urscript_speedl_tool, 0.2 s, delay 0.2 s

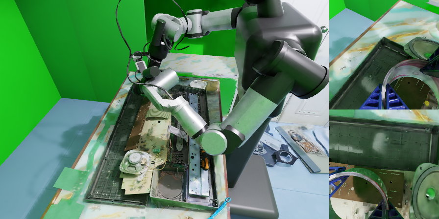R -82 542 793, -38 93 0, -1 0 100, 3. L -117 541 745, -37 53 76, 90 0 44, 7. Camera 702, 0 68 73, 100 0 0

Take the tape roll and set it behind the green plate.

speedl(in_tool([0.004, -0.001, -0.014, 0.00, 0.00, 0.00]), a=5) # right
rq_move(192) # right
speedl(in_tool([0.000, 0.000, 0.000, 0.00, 0.00, 0.00]), a=5) # left
rq_move(255) # left
